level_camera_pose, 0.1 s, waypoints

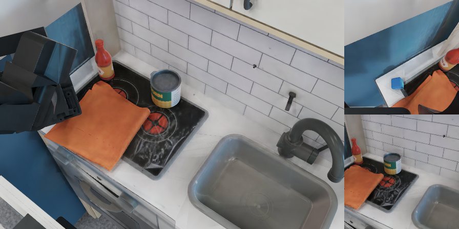R -224 503 357, -28 65 71, 93 0 37, 59. Camera 638, 0 82 57, 100 0 0
R444626339472565571593500537059

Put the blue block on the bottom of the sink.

R438633350465554577591501541058
